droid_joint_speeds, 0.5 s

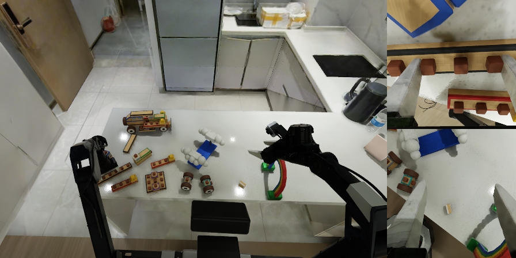R joints 13 94 -79 26 17 -17, 385 -194 304, 62 45 -64, 59 -81 0, 70. L joints 21 139 -100 48 0 -14, 387 487 28, 0 0 -100, 58 -81 0, 77. Camera -76 50 957, 64 2 -77, 4 -100 1

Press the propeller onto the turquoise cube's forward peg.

[0.00, 0.00, 0.00, 0.00, 0.00, 0.00, 0.29, 0.00, -0.08, -0.22, 0.31, 0.01, -0.01, 0.64]
